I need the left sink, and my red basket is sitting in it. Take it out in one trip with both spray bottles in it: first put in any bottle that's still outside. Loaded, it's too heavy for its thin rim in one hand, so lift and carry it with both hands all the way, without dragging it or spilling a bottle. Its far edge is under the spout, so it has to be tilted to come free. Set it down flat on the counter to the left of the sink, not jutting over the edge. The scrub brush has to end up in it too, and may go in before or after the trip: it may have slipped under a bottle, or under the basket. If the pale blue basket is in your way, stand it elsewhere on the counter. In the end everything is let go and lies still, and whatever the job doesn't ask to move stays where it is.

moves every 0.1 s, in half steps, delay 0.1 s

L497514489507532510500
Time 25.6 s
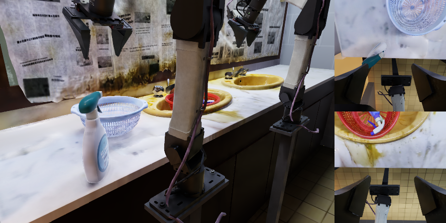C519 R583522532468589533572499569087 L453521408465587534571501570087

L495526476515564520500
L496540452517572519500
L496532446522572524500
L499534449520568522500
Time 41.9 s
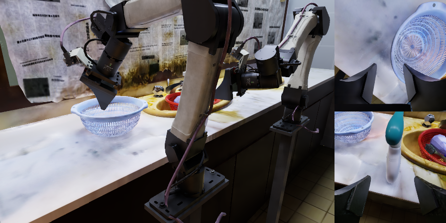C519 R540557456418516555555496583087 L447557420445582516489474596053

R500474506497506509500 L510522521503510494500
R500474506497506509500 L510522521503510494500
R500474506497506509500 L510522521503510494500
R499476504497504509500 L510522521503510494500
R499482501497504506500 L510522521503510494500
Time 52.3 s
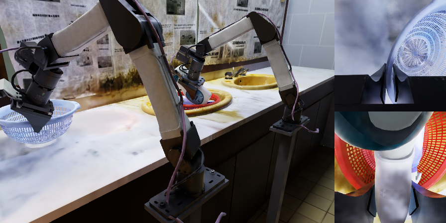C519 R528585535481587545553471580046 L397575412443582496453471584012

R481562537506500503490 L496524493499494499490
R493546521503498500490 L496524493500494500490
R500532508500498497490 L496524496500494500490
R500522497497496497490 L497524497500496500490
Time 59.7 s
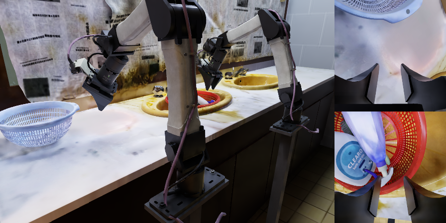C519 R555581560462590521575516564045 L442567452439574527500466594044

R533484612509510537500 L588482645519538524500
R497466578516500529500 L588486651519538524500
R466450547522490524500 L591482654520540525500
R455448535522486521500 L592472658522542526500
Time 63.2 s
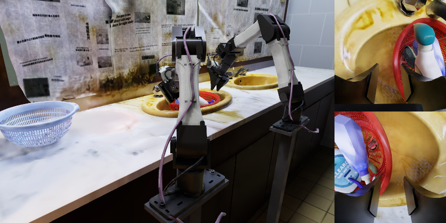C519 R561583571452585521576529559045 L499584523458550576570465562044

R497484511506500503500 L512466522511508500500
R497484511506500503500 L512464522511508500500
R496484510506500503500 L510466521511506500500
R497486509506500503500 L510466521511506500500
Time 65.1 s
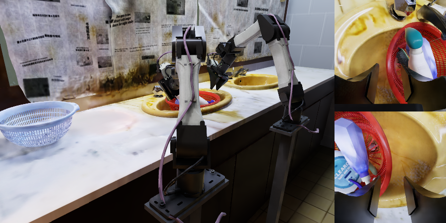C519 R560582572451584523575528560045 L500580526461546579572462558044

R504516484506514494500 L492522514508504500500
R506538470507528487500 L485546527514510500500
R509540464505528486500 L486554526511510500500
R505550477504526487500 L485576524506508500500
R504552498505522491500 L486576523503504500500
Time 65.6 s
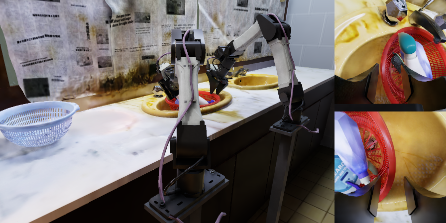C519 R559589566456586525580524555045 L499582530464540584574457552044

R509556503503520491500 L492560523506504500500
R506562500500514492500 L496550527
R503568497498512493500 L496538530
R505576491496510490500 L496534530
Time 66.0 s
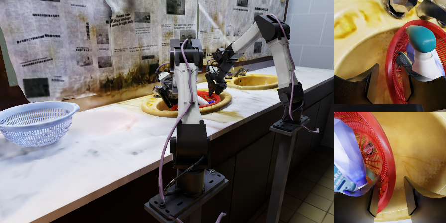C519 R557594568457585531582523552045 L499591535466538586575456550044

R512566487493508490500 L496532518
R511542491497508492500 L497530506
R510524496500506494500 L497526500
R510516496498506496500 L499522499
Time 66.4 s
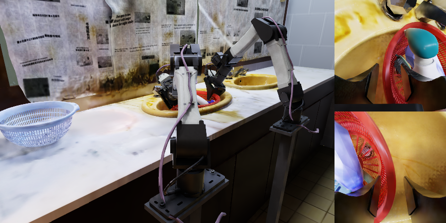C519 R557596569457585531582523552045 L499592536466537586575456549044

R510512496498504496500 L499522499
R508510494500504497500 L500524500
R507504496 L501524499
R506502497501502499500 L501524499
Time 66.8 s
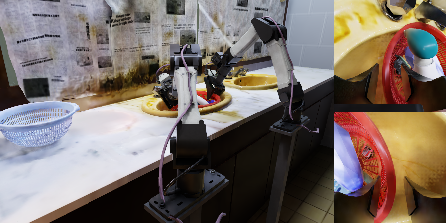C519 R556596569457584532582522552045 L499592537466537586575456549044

R507502496 L500526497
R507502496 L499526499
R507502496 L499526499
R507502496 L499526499
R507502496 L500524497
R507502496 L500524497
R507504496 L500522497
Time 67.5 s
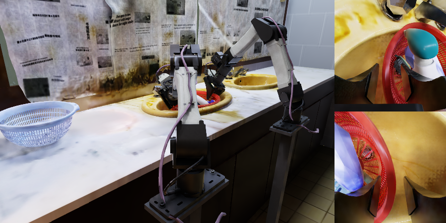C519 R556596569457584532582522552045 L499593537466537586575456549044

R507502496 L499518499
R506500497 L499518499
R504498498 L499516499
R504498498 L500516497
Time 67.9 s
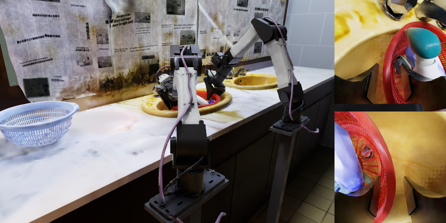C519 R557597569457585532582522552045 L499593537466537586575456549044

R504496498 L500516497
R503496500 L500516497
R503496500 L500516497
R503496500 L500516497
R503496500 L500516497
R503496500 L499512499
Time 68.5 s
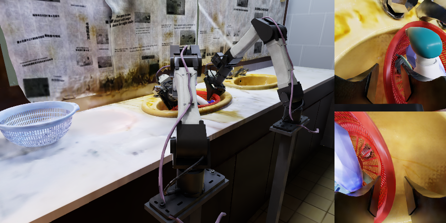C519 R557597568457585532582522552045 L499594537466538586575456549044

R503496500 L499506499
R503496500
R503496500
hold
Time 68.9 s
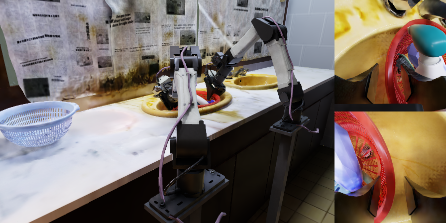C519 R557596569457584532583522552045 L499595536466538586575456550044

hold
hold
hold
R500502500499502499460 L500500500499500499460
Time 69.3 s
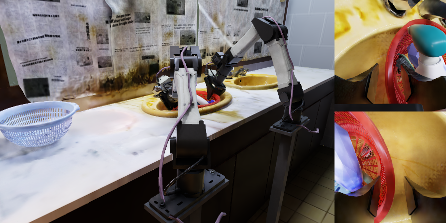C519 R557596569458584533583522552045 L499595536466538586575456550044

R500502500499502499460 L500500500499500499460
R500502500499502499474 L501500499499500499474
R506504503500498497484 L501506496494504503482
R507504504503496497484 L500504497496504504482
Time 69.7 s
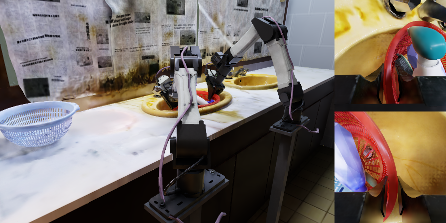C519 R556596568457584532584523550018 L499595537465538586573454550019

R507504504503496497484 L500504497496504504482
R507504504 L500504497496504504490
R507504504 L500504497496504504490
R507504504 L500504497496504504490
R506504503 L500504497496504504490
R504504501 L500504497496504504490
R504502501 L500504497496504504490
R504502501 L500504497496504504490
R504504501 L500504497496504504490
R504504501 L500504497496504504490
R504502501 L500504497496504504490
R504502501 L500504497496504504490
R504502501 L500504497496504504490
R504502501 L500504497
R504502501 L500504497
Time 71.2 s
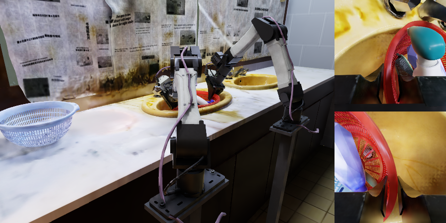C519 R556596568457584532584523550018 L499595537465538586573454550019

R507478490491494495490 L506428511508502494490
R511454480480494489490 L509352525521502484490
R514430477474494484490 L512312531521502476490
R515412478468494481490 L516270535526502470490
R516414471466494481490 L515276531520500464490
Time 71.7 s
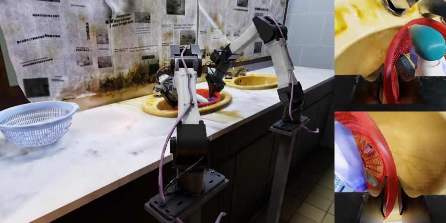C519 R558589567465590527586519548018 L501593537469546583573456552019

R515422467461494480490 L513288524516498463490
R513438466463494481490 L513312521516498463490
R512442467464492482490 L513326524518496464490
R511452474474492486490 L513326532526494467490
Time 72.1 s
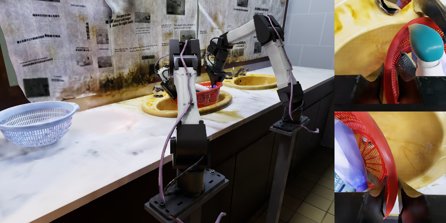C519 R560579566475596514588516545018 L503585536475560576569456557019

R511458483480492489490 L515326539535494470490
R517458480489490495490 L523320533543492472490
R523456473496490499490 L532310528550490474490
R540462455496490499490 L541316509549488478490
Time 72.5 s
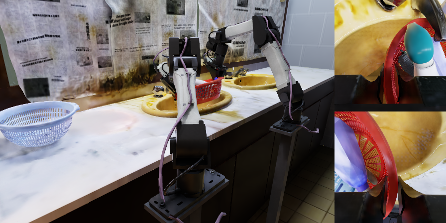C519 R562574564479597509589515544018 L505581534478565573566455560018

R555458437494490500490 L552318489548486479490
R565436427497490503490 L559292479551484485490
R566416431500490506490 L559264482556484488485
R546406455515496520490 L556228496575486494485
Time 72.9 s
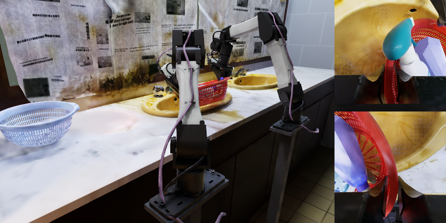C519 R570571555481598507589514544018 L513578525480568571565455561016

R528408474525504529490 L555204506590488498485
R478418465533508540490 L508210486598488508490
R430424460539510549490 L464214465605488515490
R386436446542512551490 L425234431602488518490
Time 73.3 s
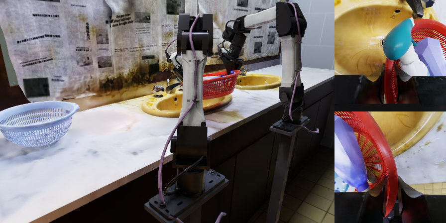C519 R574560543470593521588518544018 L515564515473552581571453553016

R359438442544514553490 L405246411599492521490
R347444434541516553490 L402268403595498519490
R346444430536518552490 L410286400589506517490
R349456424525518543490 L417310401581512517490
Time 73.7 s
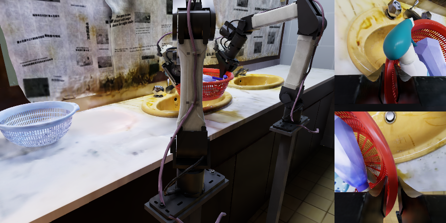C519 R557559526457585531584525548018 L498557497465537586576457549016

R348466421516518538490 L420328401574518515490
R341462420511516532490 L417342407564520517490
R337462418505516530490 L418354410557524521490
R343470416500514520490 L415372410547526523490
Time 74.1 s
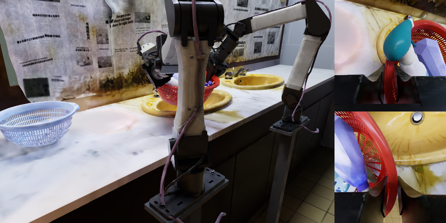C519 R536560506450580534582529550018 L478555478463529588578459547016

R353468414499512513490 L416380411543528527490
R361464411500512511490 L418392410536530529490
R368466407497510509490 L420408410529532531490
R361460402497508514490 L405412411525526535490
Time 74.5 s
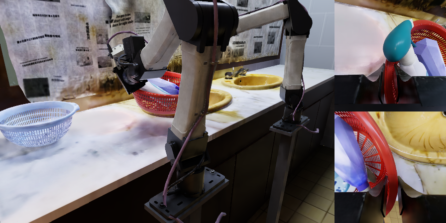C519 R511561486449579533580531551018 L454554457462527588580461546016

R351456401498506517490 L389416413522520538490
R358468414498504523490 L401442427521514539490
R366480429496504527490 L411466445519510538490
R417516465498506520490 L454488484519514532490
